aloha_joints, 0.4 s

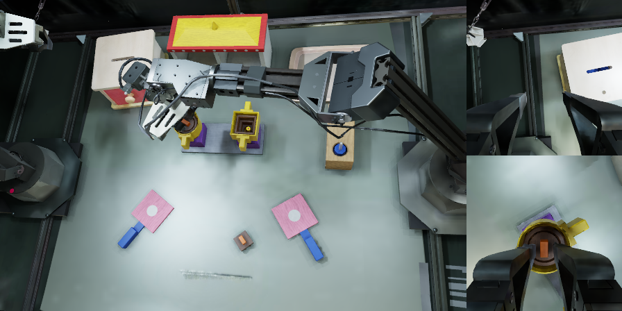R joints -11 37 -32 -4 75 23, 109 81 102, 9 14 -99, 85 -52 0, 17. L joints 61 -37 35 11 68 -26, 235 385 231, 43 -4 -90, -9 -100 0, 44. Camera -241 -192 854, 33 20 -92, 7 -98 -18
[1.068, -0.640, 0.609, 0.193, 1.183, -0.448, 0.68, -0.186, 0.647, -0.558, -0.071, 1.310, 0.394, 0.27]

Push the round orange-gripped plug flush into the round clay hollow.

[1.068, -0.640, 0.609, 0.193, 1.183, -0.448, 0.69, -0.186, 0.631, -0.578, -0.066, 1.338, 0.391, 0.27]
